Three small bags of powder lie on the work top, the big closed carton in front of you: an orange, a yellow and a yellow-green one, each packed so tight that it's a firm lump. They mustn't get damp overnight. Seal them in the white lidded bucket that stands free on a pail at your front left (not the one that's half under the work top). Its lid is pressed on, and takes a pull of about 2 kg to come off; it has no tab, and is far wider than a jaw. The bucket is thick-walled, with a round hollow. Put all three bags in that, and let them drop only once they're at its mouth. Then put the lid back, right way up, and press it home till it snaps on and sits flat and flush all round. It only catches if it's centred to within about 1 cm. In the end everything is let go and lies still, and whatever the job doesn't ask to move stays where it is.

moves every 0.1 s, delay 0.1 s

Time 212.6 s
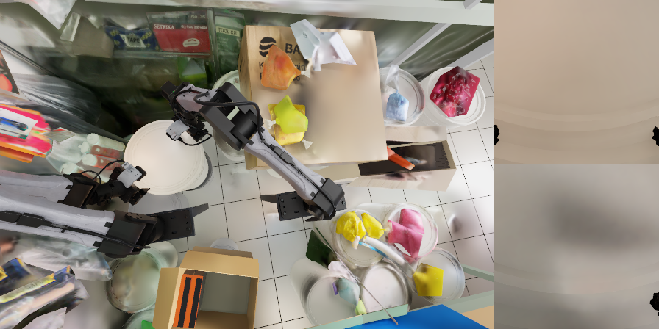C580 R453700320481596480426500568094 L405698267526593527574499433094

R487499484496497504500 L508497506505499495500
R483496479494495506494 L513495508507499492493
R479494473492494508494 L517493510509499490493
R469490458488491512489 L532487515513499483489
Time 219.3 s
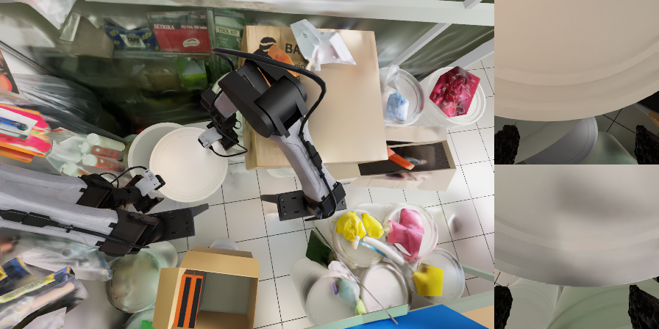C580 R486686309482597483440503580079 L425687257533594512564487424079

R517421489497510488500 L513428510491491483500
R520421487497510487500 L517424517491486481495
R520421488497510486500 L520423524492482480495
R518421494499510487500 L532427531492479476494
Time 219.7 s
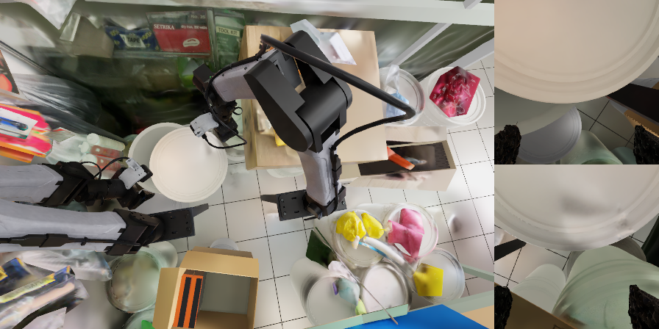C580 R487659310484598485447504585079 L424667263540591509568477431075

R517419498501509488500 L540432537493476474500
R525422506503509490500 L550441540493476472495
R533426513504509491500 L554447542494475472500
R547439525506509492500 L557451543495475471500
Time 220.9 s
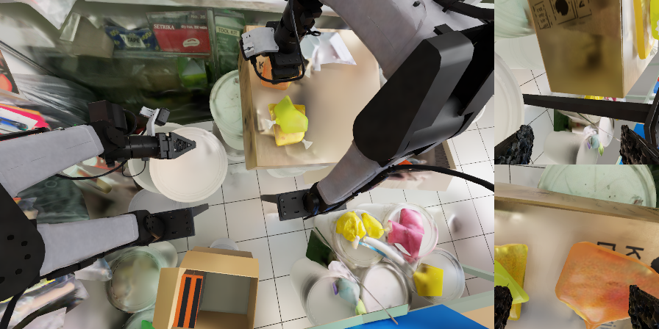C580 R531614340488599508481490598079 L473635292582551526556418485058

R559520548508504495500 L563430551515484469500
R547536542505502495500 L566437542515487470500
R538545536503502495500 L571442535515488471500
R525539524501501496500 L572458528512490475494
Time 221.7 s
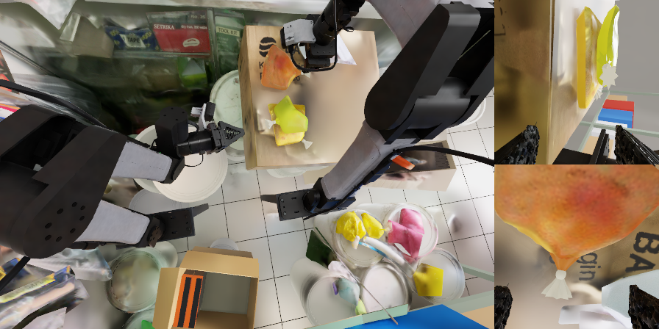C580 R551622353491599513489486598079 L508636296589534531535406502053

R505520504498500496500 L526475520512498491500
R505520504498500496500 L517470519514499492500
R505520504498500496500 L513470517514499493500
R505517503499500497500 L510472515513499493500
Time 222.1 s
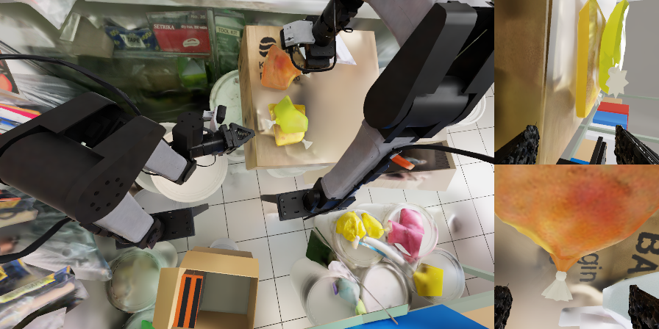C580 R552626353492599511489488599079 L512636298589532533533406503053

R503510502 L509473514513499493500
R502504501 L509473514513500493500
R501500502 L509473513512500493500
L508475512511500494500
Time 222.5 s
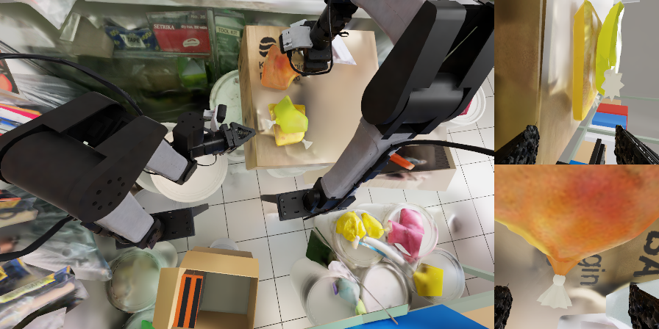C580 R552627354494599512488488599079 L513635299589529534531405500053

L506480508509500495500
L503486505507500497500
L502490503505500498500
L501494502503500499500
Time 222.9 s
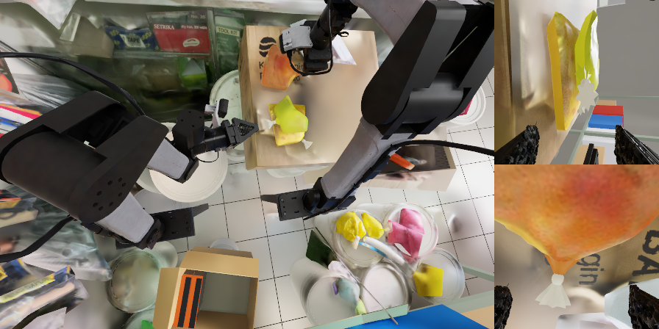C580 R552627354494599512488487599079 L515631301590524536528404494053

L501496502
L500498501
hold
hold
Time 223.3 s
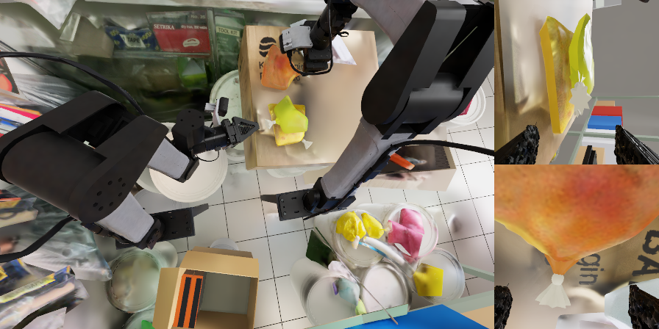C580 R552627354494599512488488599079 L515630301591523536527404493053

hold
R500503503500501500500 L502500503500499500500
R500506507502503501500 L505502506500497500500
R500513511502503501500 L514504510499497501493
R500517513503504501500 L522509513498497501494
R500521510503504501500 L525514512497498501495
R501521507502503501500 L524521510494498502500
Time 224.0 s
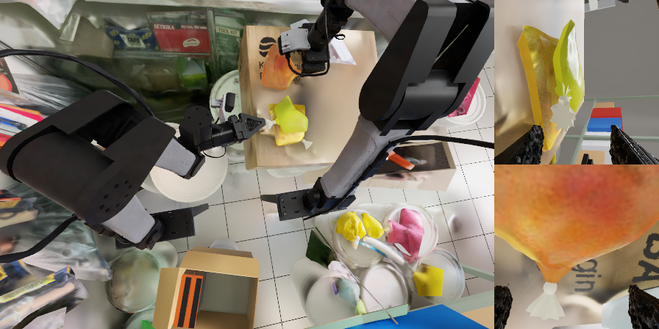C580 R552632356494599512489487599079 L522628305591520537526404489046

R501518505502503501500 L521521507494499502500
R500516505502503501500 L520518507495499502500
R500514503 L514517504495499502500
R500512502500502501500 L509517502495500503500
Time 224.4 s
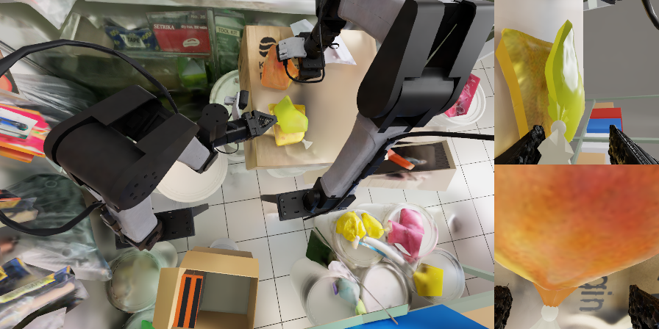C580 R553638355494599512489488599079 L530629307591519536525404488045

R500508502 L503518500494500503460
R499506502 L500518499494500503460
R500502502 L499519498494500503476
R500501502 L499519497494500503500
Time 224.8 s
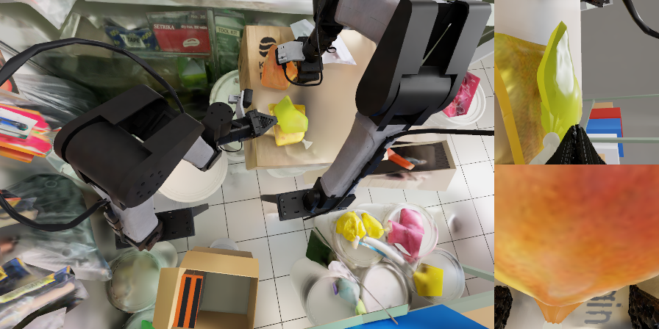C580 R553641355494599511489489599079 L531629308591519536525404487000

R500500502 L499518497494500503500
R499500502 L498518497494500503500
L498514496493500504500
R500499502 L497509496493500504500
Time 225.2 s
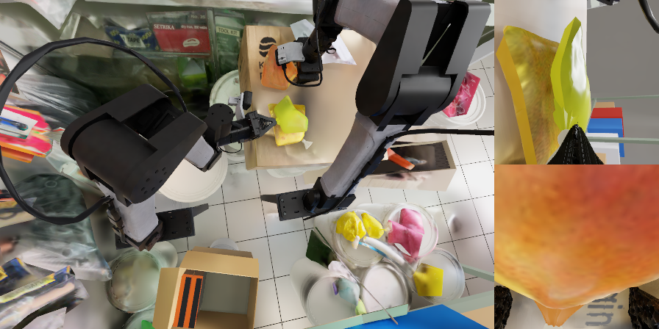C580 R553641355494599511490488599079 L531633307591522535526404491000

L496500495494500504500
L495489494495500503500
L495475495498500501500
R498499500 L494467495500499499500
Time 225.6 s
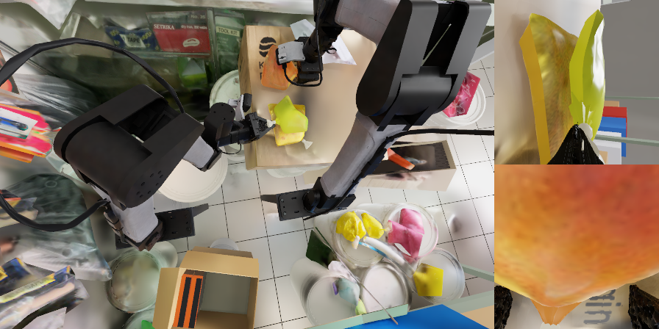C580 R553641355494599512491488599079 L530632307590526534529405494000

R498499500 L494472495501499499500
R498499500 L493479496501499499500
L494489496
L494495496
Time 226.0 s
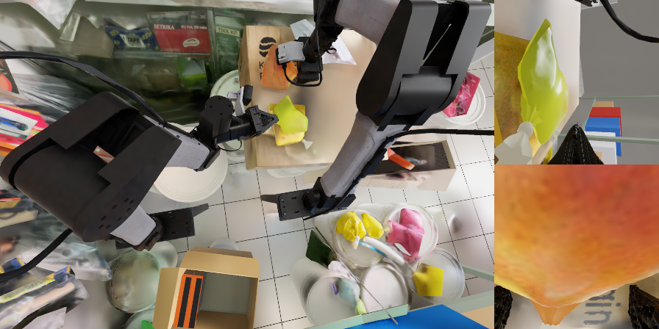C580 R553641355494599512491488599079 L530623307591522535527404491000

L494497496
L495497496
L495496497
L496496498
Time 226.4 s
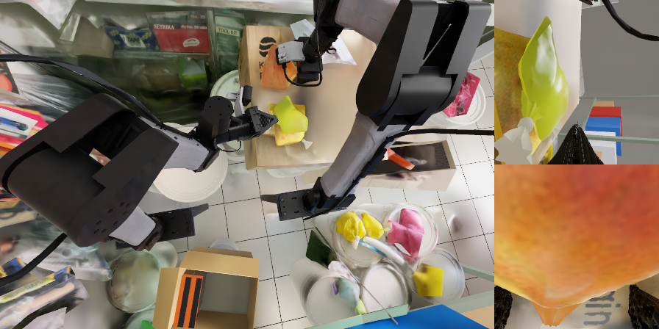C580 R553641355494599512491488599079 L530623306591523535527404492000

L498497499
L499500499
hold
hold
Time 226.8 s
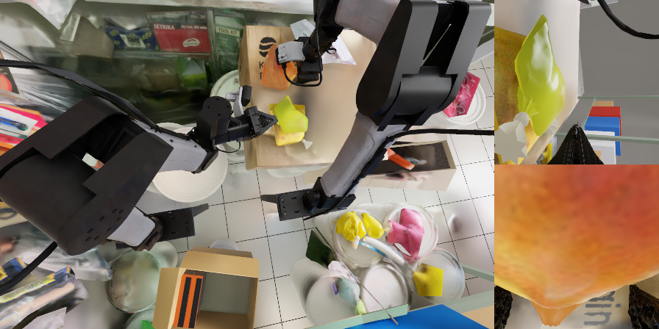C580 R553641355494599512491488599079 L529623305591523535527404492000

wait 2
R499499500499501500500
R498499499
R495498499
R492497498499502499500
R487496498
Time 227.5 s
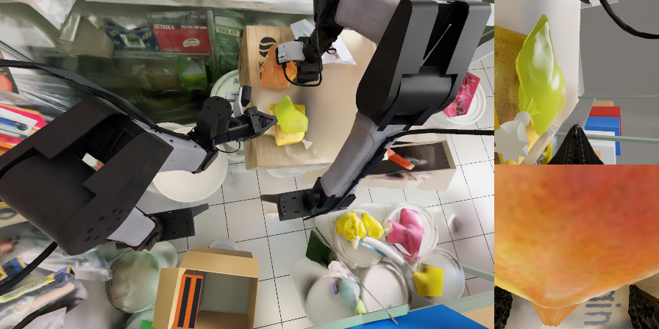C580 R553641355494599512493488599079 L529623305591523535527404492000

R482496497
R480495497 L499502500
R481494497 L499504500499500501500
R479494497 L497508499497499504514
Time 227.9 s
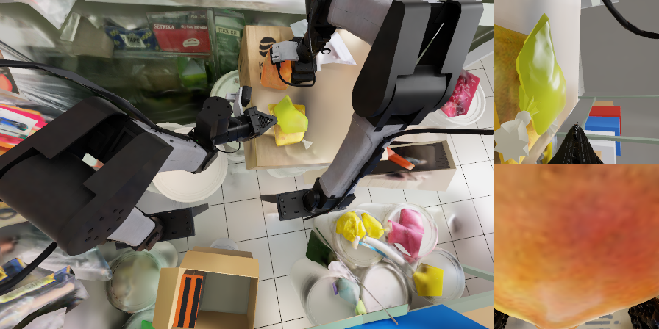C580 R548641355495599512494488599079 L529623305591524535528404493001

R474493496 L496513498495499507506
R470493496 L492516496492498512500
R469492496 L490519493490497516500
R470492496 L487517490489497520507
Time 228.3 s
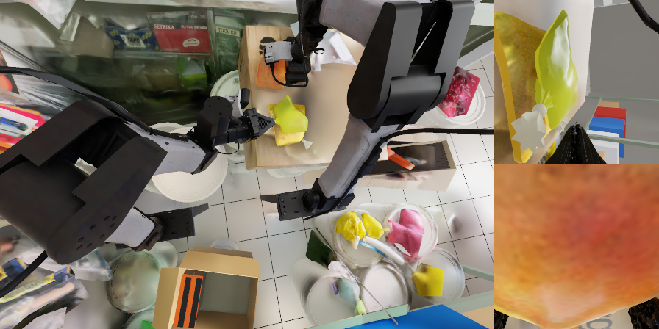C580 R543641354496599512494488599080 L527626304588533535535406500002

R471492496 L484516488488497523507
R472492497 L485511487488497524510
R472491497 L486504487489497525506
R474492498 L486499488490497524509
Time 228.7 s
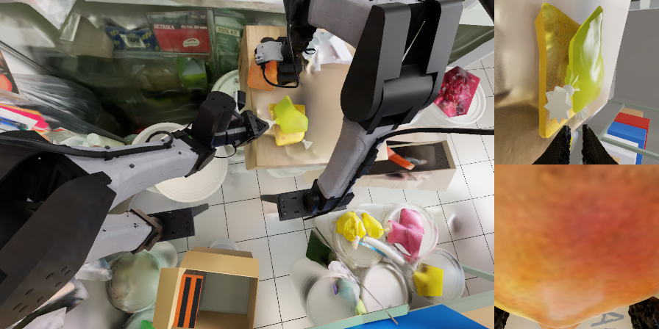C580 R537640353496599511494489599080 L523626301578552535552415512014

R475492499 L485497488490497524507
R480493500500499501500 L485497489490497524510
R484494501 L486496490490497524507
R488496501500498501500 L489496492491497523511
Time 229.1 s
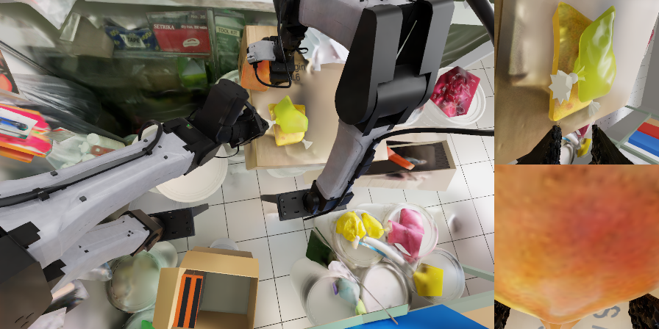C580 R532639352495599511494488599080 L520622299565569533566428520026

R490496501 L491495494491497523508
R495495498498497500500 L496497499491497522514
R499493495497496500500 L501500503491497522511
R509483490495495500500 L505511506489497522514
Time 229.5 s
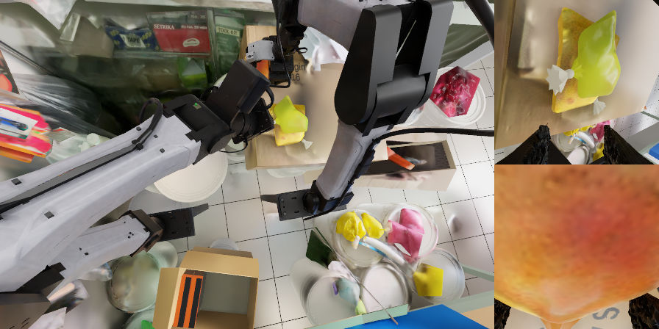C580 R532638352495599511493489599080 L523614302551580531577441524046

R519473486494494500500 L506518505488497522509
R529458487495492500500 L505519504488497521513
R539444492499492501500 L504517504489496521509
R555447501505491501500 L504516503489496521513
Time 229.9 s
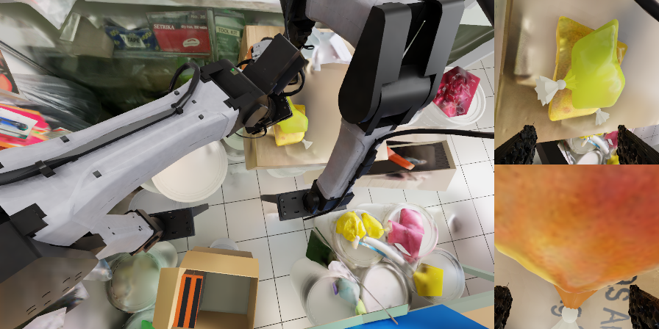C580 R539633350495600506490494599080 L527615305539588527584454529060

R568458504507491501500 L502517502488496521509
R578477495505493500500 L500519500487496522513
R582490488503494500500 L498520499487496523509
R578496474502496500487 L498519498487497524513
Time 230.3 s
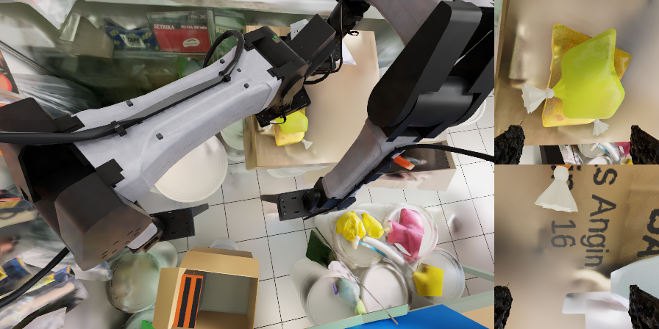C580 R564625351494599511491488599080 L532615309526594522588468535077

R574498468502497500487 L498519497487497524508
R564497467503500500482 L500518499488497521510
R557496469503503500488 L501519500489498519507
R539495477503503499491 L504518502493499513506
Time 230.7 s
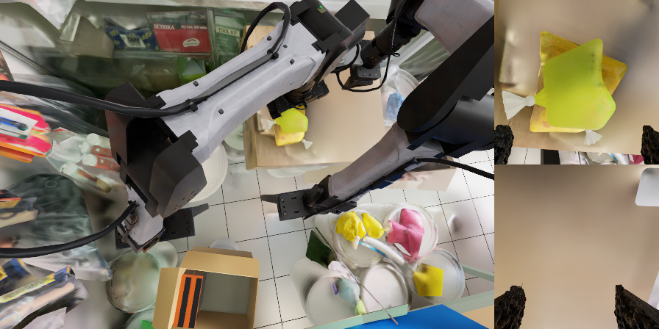C580 R589628338493599509498491600056 L539615314515597518590479538091

R526495484503501499500 L508517504496500508500
R512493493503498499500 L501518498496500507500
R503491499503497499500 L498517496496500507500
R500491501503497499500 L494519493495500508500
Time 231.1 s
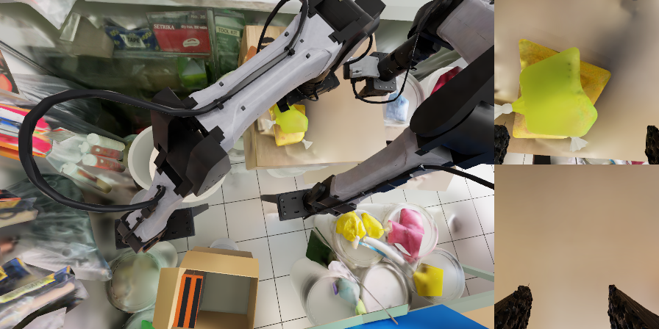C580 R595629334492599509501492600053 L542615317515597518590479538093

R500491501503497498500 L494519493496500508500
R500491501503498498500 L495520493496500508500
R500491501503498498500 L495521493496500508500
R501492501503498499500 L495518494496500506500
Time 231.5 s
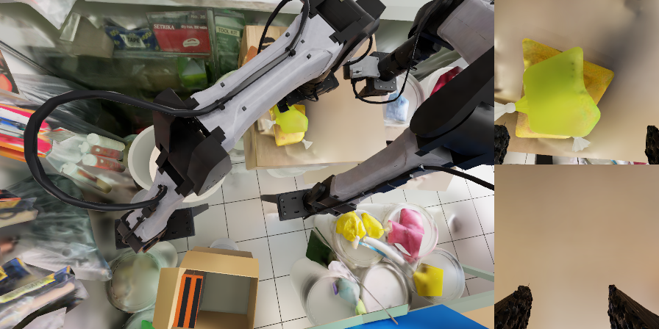C580 R595628334493599510500490600053 L542617316512598517591483538093

R501495500 L496511496497500504500
L497502499
hold
hold
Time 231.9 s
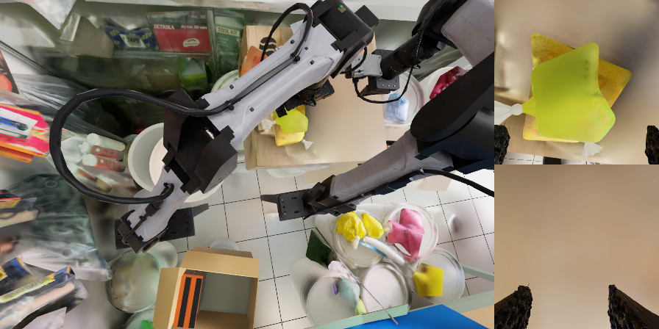C580 R595627334493599511499489599053 L541619315508599514591487538093

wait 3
L500505502
L500509503499500501500
L498522505497500502500
L498533507495500503500
L497537508495500503500
